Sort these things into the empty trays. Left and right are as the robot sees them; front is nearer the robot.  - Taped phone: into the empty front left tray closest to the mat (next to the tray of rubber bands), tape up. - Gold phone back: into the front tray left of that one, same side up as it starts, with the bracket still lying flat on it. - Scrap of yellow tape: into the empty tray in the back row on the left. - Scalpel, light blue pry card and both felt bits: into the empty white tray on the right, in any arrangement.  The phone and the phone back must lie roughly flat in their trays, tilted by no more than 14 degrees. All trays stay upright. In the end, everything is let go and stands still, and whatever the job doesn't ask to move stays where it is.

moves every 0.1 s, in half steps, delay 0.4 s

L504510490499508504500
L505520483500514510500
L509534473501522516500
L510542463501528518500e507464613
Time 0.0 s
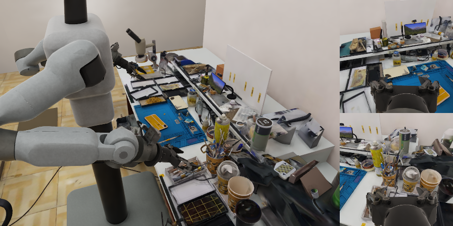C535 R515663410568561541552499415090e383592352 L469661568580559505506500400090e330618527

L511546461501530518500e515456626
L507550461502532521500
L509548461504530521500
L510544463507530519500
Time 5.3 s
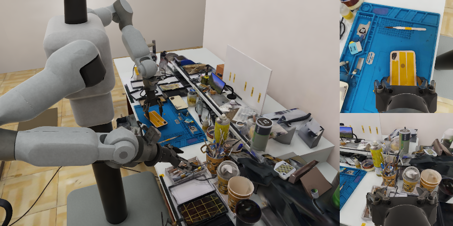C535 R515663410568561541552499415090e383592352 L478708531515597481416502446077e431575601

hold
hold
hold
hold
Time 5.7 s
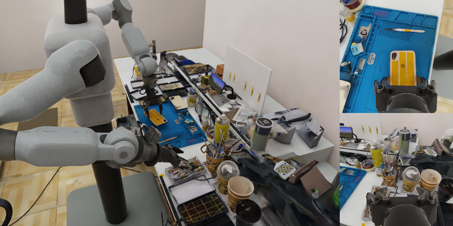C535 R515663410568561541552499415090e383592352 L477706531514597481416502446077e430573601

L495496515498492500490
L491494531500482500490
L485492552500470500490
L482490560500464500490e439480514
L480492570500462500490e437478511
L480492568500464500490
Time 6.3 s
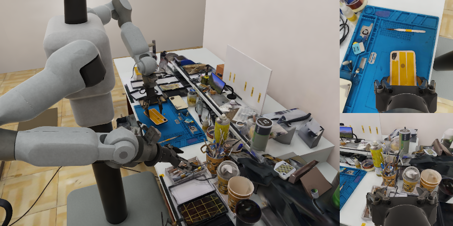C535 R515663410568561541552499415090e383592352 L477705534516597482419502441077e427571602

L478496567500460500490
L479498565500460500490
L479500565500462502490e435498501
L480500568500462500490e440498498
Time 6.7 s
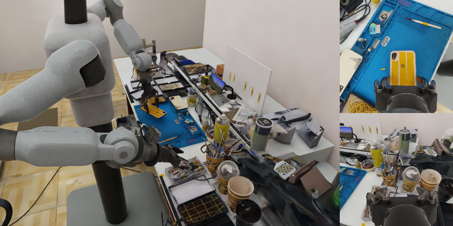C535 R515663410568561541552499415090e383592352 L473704547520597486438502422077e413569605

L483500572502462500490
L479502572502462500490
L481502572500462500490
L480502570500460500490
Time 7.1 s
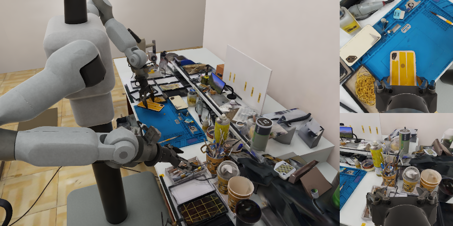C535 R515663410568561541552499415090e383592352 L470703560523597492462501407077e398570605

L483500572502460500490
L482500570500462500490
L483500572500462498490
L481500574502462500490
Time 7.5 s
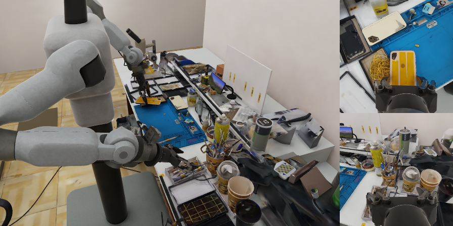C535 R515663410568561541552499415090e383592352 L466704574524597499490501401077e385572603

L481500572502462500490
L483500572502462500490
L481500572500462500490
L483498574500462498490
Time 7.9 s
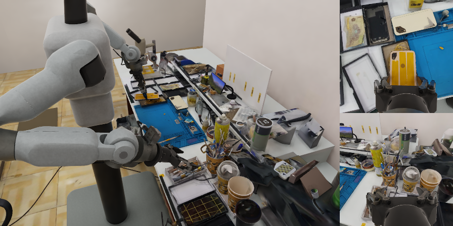C535 R515663410568561541552499415090e383592352 L462704587523597505518501402077e376574601

L481502576502462498490
L482504570502464500490e500494500
L490502545502478500490e506492503
L493516531502492500490
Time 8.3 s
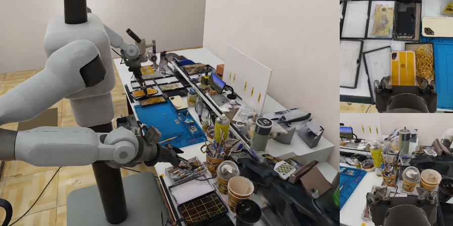C535 R515663410568561541552499415090e383592352 L459704601520597511544501410077e372575599

L492528523
L488532524500496502490
L489524518
L492520511
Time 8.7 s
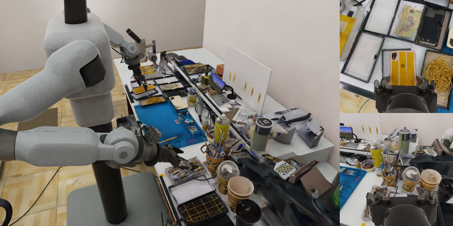C535 R515663410568561541552499415090e383592352 L457705611519597515559501419077e372575599

L495520505
L495518503
L495514503
L495514503
